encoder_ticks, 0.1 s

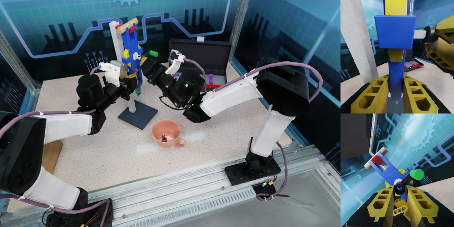R joints 51 91 43 68 23 37, 334 4 327, 84 43 32, 52 -52 -67, 22. L joints -27 83 37 47 20 -1, 362 59 259, 69 -72 1, -72 -69 -1, 22. Camera -225 73 694, 64 -17 -75, -26 -96 0
2632,3089,2541,2827,2305,2471,22,1746,2994,2470,2587,2271,2041,22

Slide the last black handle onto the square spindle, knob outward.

2632,3104,2556,2832,2309,2470,0,1746,2994,2470,2587,2269,2042,0
